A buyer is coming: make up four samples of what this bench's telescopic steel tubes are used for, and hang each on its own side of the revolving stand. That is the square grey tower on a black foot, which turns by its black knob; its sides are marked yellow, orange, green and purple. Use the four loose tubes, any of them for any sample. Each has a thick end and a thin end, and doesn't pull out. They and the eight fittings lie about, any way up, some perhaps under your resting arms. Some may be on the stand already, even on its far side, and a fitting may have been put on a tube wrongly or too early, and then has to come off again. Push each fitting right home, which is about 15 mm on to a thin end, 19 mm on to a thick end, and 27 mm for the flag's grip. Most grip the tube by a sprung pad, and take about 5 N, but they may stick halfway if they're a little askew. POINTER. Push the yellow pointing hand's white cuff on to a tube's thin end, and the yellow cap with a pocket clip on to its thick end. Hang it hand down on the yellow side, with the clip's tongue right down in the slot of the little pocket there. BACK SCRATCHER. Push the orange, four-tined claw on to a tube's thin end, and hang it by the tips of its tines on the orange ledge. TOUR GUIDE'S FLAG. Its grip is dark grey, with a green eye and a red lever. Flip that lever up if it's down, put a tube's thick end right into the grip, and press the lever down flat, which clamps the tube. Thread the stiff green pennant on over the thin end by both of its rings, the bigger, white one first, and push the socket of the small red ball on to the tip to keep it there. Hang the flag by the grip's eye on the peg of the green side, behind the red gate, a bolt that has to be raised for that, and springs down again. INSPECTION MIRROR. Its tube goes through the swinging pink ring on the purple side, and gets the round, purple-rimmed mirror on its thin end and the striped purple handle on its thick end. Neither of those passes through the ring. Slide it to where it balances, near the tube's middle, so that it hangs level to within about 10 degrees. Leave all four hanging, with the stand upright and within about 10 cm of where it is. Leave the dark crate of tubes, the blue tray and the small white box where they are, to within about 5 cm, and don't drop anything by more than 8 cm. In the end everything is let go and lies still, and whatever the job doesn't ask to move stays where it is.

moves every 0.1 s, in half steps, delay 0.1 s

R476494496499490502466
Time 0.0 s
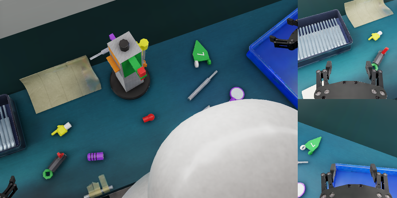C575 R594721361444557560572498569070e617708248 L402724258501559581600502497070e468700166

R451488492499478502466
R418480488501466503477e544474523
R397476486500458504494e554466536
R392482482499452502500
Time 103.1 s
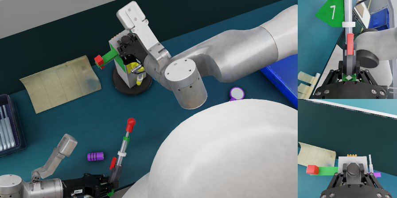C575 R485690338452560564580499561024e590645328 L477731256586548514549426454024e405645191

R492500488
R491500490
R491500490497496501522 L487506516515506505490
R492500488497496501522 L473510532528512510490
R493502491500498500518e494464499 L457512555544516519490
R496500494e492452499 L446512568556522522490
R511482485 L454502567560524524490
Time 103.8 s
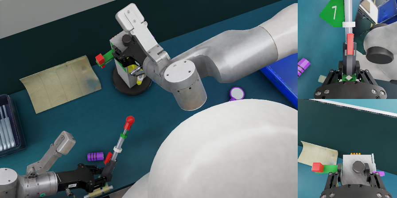C575 R484690336451560563579500561045e589642328 L471734263583553516549445432024e405648191

R521468472 L461494566560524524490
R522466470 L468488558560526524490
R522468475e511440490 L471484557560526524490
R514480488e507438488 L477480553560526524490
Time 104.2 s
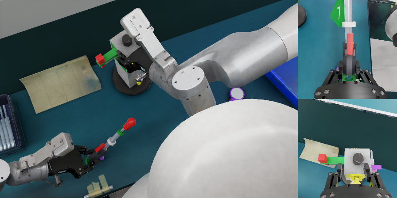C575 R488686330451561562578500562045e590637327 L463733274577558525538488408024e405652191

R504490502 L480476552560526524490
R502500505 L485472550560526524490
Re500466491 L488470549560526524490
Re500458489 L493470547560526522490
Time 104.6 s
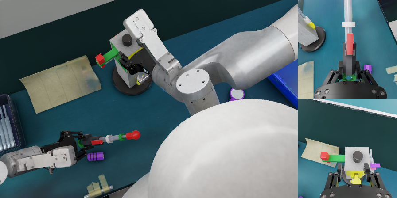C575 R489684329450560562578500562045e591630326 L459729284573559535516535408024e405652192

R502496505 L495468546560526522490
L498468545560526522490
L500466546560526522490
Re500468489 L502466546560526522490
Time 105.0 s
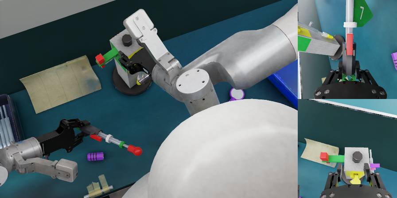C575 R489684330451560563578499562045e590626325 L459723292572553545489572432024e405655192

Re500466489 L504466547560524522490e510554498
R501496503 L505466548561524520490e517574496
L511472544560524517490
L512474547560524517490
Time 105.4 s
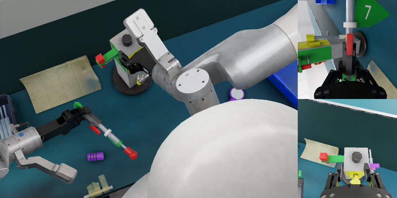C575 R489684330451560563579499562045e590623324 L460717301573544552464590474024e407666192

L513472551560522517490
Re501478492 L513474556563522516490
Re500476491 L516476555564524514490
L517486562564522513490
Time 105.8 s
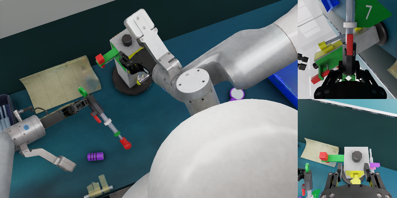C575 R489684330451560563579499562045e590621324 L463714312578529555450582528024e413683198

L518496564564520513490
L517498551554516517490
L515494535544510519490
L511488520546506531490
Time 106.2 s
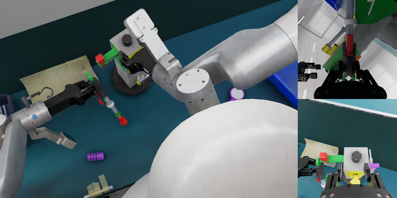C575 R489684330451560563579499562045e589620323 L465715321582519555447560560024e416690206

L511486509550502541490
L514484504547502542490
Re502488494 L513488499542502538490
Re502488494 L509488500533500530490
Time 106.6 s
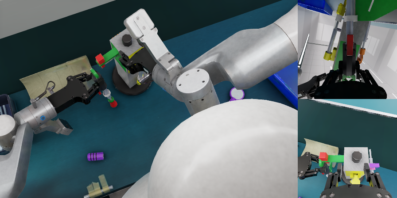C575 R489684330451560563579500562045e589620323 L467713323577522560436519574024e415689205

L507492499524500521490
L504494500511502509490e490484498
L503496499e490486502
L499496502
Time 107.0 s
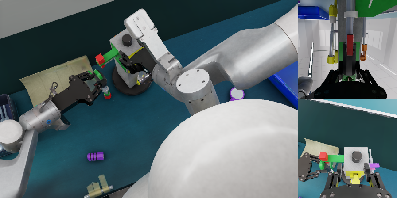C575 R489684330451560563579499562045e589619323 L469712323574523563435501576024e414687203

L499496502
L499496502
L499496502
L499496502
hold
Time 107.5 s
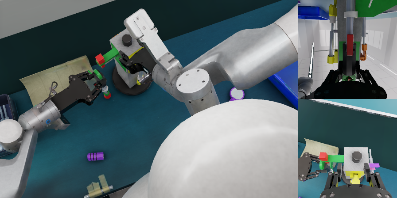C575 R489684330451560563579499562045e589618323 L468712323574523563435501576024e414686203

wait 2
L502504505
L503508512
L507508514500502500490
L509508515e494496524
